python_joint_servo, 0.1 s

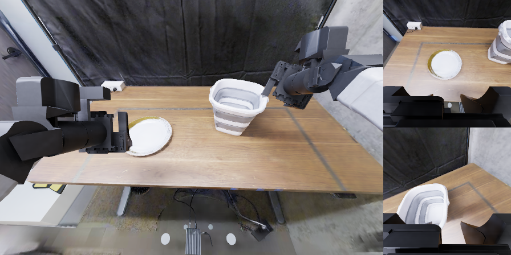R joints 2 105 107 -39 13 24, 503 -251 255, 79 -19 -58, -37 -91 -20, 74. L joints 1 74 72 -42 0 0, 336 255 214, 72 0 -69, 2 -100 1, 74. Camera 100 25 544, 68 3 -73, 2 -100 -2
right.servo_j([0.038, 1.833, 1.868, -0.675, 0.228, 0.411])
right.gripper.move(0.074)
left.servo_j([0.016, 1.285, 1.254, -0.738, 0.008, -0.005])
left.gripper.move(0.074)

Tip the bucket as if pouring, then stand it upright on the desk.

finish()
